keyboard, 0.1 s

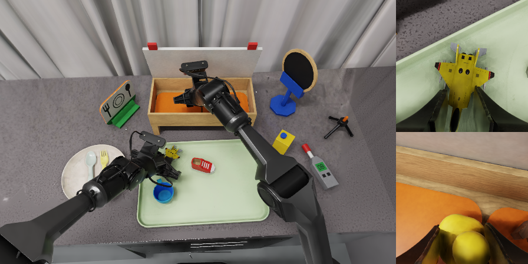R -9 610 516, -19 76 62, 97 4 25, 38. L -105 695 325, 27 81 52, 89 0 -46, 23. Camera 722, -1 85 53, 100 1 0

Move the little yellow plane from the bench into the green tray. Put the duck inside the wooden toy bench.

R> f2 x4 L> x1
